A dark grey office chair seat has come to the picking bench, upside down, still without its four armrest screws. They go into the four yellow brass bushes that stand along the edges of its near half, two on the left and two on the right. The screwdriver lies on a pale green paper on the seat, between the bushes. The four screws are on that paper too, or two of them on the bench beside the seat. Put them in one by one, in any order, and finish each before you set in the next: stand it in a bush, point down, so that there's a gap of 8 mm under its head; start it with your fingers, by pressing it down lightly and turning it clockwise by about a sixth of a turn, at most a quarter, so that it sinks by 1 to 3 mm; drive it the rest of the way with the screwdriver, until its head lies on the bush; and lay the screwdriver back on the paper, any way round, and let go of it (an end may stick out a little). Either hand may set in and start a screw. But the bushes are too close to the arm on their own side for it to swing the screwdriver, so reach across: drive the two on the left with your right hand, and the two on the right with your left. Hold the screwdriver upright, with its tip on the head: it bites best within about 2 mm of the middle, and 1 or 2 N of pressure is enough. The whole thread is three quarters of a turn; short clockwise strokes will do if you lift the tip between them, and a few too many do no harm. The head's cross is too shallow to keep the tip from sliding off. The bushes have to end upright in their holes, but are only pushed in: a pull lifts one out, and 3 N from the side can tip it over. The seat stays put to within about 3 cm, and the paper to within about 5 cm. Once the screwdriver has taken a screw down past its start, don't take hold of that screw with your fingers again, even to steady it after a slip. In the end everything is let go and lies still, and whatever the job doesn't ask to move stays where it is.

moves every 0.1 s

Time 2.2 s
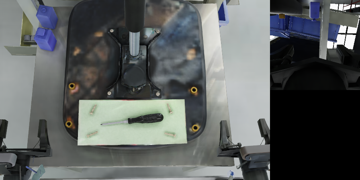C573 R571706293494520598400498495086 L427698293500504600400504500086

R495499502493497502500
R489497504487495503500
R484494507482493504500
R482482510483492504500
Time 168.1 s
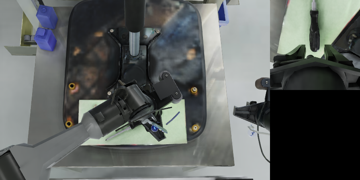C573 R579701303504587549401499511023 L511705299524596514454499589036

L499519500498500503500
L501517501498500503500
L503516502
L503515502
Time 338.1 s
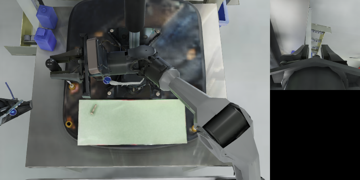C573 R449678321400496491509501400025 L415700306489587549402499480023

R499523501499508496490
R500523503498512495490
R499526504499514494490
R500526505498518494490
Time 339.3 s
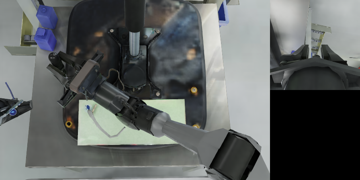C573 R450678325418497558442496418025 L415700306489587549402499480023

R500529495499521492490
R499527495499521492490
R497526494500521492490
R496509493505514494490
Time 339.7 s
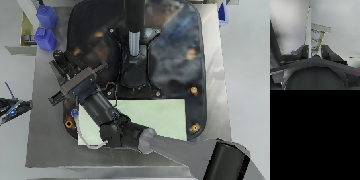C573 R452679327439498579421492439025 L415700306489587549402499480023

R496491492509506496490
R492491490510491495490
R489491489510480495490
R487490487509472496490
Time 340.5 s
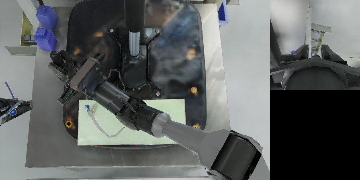C573 R451678326416499554446493416025 L415700306489587549402499480023

R493486482508469500490
R494485481507469501490
R494484480507468502490
R494485481506467503490
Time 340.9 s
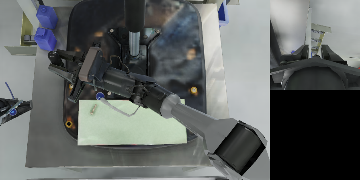C573 R450677325406499533467494406025 L415700306489587549402499480023

R496487481505467502490
R497490481504468501490
R499493482503469501490
R501496485502478500490
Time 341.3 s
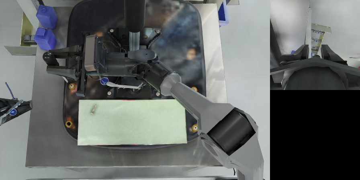C573 R448673322400495499501496400025 L415700306489587549402499480023

R502498489501487500490
R502499493500494500490
R502498496500497501490
R502498498
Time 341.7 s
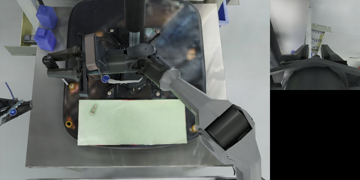C573 R448673320400496492509496400025 L415700306489587549402499480023

R502498498
R502498499
R502499500
hold
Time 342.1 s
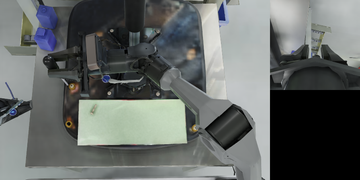C573 R449673320401495490510496401025 L415700306489587549402499480023

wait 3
R500504500502500500490
R500508500503500499490
R500512500504500499490
R500515501504500498490
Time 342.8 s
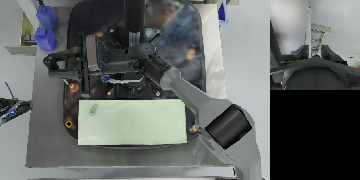C573 R449674320401495490510498401025 L415700306489587549402499480023

R500516501503501498490
R500515500
R500520501500501497490
R499525502500501496490
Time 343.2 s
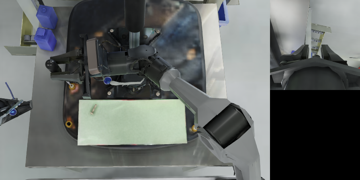C573 R449677320401497490510501401025 L415700306489587549402499480023

R499524503499505496490
R499525504499509495490
R499527506498513494490
R499527506498515493490
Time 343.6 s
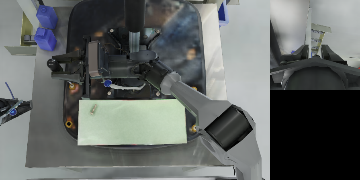C573 R450679321400497496504501400025 L415700306489587549402499480023

R499528506498520493490
R499528506497524493490
R501529507497526492490
R501530506497526492490
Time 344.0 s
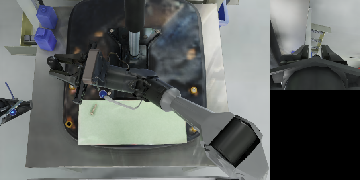C573 R449679323402496520480500402025 L415700306489587549402499480023

R502531504497526491490
R502532501496525491490
R501532499496524491490
R500532497497522491490
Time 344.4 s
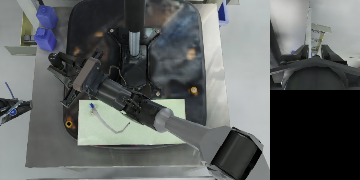C573 R450679325415497552448496415024 L415700306489587549402499480023

R499531496498521490490
R499530494499521490490
R497529494499521490490
R495528493500520490490
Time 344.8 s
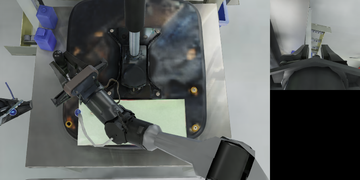C573 R452679327434499575425492434024 L415700306489587549402499480023

R495510493504513493490
R494492492509505495490
R490492490510490494490
R487492488510479495490
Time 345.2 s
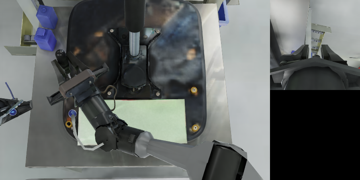C573 R453679327441500580420492441024 L415700306489587549402499480023

R485492486510471495490
R486491485509468496490
R487490483509468496490
R489489482509468497490
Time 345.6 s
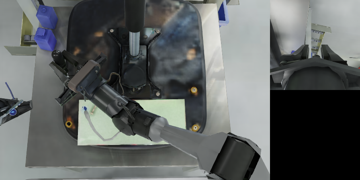C573 R451679326420500561440493421024 L415700306489587549402499480023

R490488481508468498490
R492488481508468499490
R493487481507468500490
R492486480507468501490
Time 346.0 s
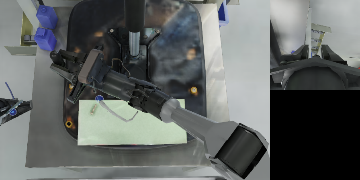C573 R451677325407500536464494407024 L415700306489587549402499480023

R492487480505468501490
R494491480504468500490
R496494481503469500490
R497496483502469499490
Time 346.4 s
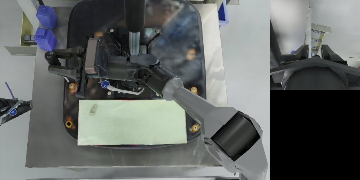C573 R449673323400496505495496400024 L415700306489587549402499480023

R498499487501479499490
R500501491500488499490
R500502495500496499490
R499501498
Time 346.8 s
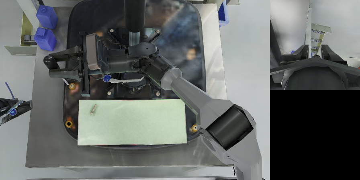C573 R449673320401497491510496401024 L415700306489587549402499480023

hold
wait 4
R500505500501499500490
R500508500502498499490
R501511500504498499490
